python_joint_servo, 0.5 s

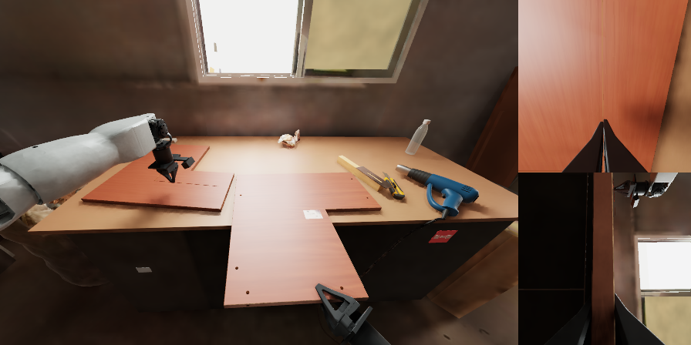R joints 6 -70 48 142 50 -30 -13, 345 -88 8, 80 60 -1, 1 0 100, 18. L joints 93 53 -93 -70 2 9 88, 707 402 68, 1 -1 -100, -99 13 -1, 1. Torso joints -520. Base. Camera 150 62 477, 83 0 -55, 0 -100 1
right.servo_j([0.108, -1.222, 0.837, 2.487, 0.874, -0.515, -0.222])
right.gripper.move(0.018)
left.servo_j([1.618, 0.930, -1.625, -1.223, 0.035, 0.158, 1.545])
left.gripper.move(0.001)
torso.move(-0.520)
base.move(0.000, 0.000, 0.000)

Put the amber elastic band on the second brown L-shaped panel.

right.servo_j([0.107, -1.235, 0.837, 2.491, 0.869, -0.488, -0.229])
right.gripper.move(0.000)
left.servo_j([1.566, 0.946, -1.609, -1.168, 0.021, 0.145, 1.515])
left.gripper.move(0.000)
